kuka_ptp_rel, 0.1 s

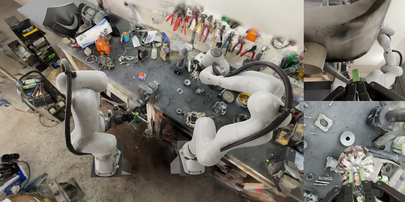R joints 84 -38 -93 -133 -56 139 -61, 559 -394 193, 28 0 -96, 96 0 28, 16. L joints -6 31 17 -166 -95 78 95, 255 91 121, 28 -96 5, 16 9 98, 0. Camera -198 -9 1207, 46 -1 -89, -2 -100 0

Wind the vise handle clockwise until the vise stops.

R: PTP_REL {A1 0.21, A2 0.10, A3 -0.15, A4 -0.03, A5 -0.03, A6 0.12, A7 0.19}
R: GRIP(0.0)
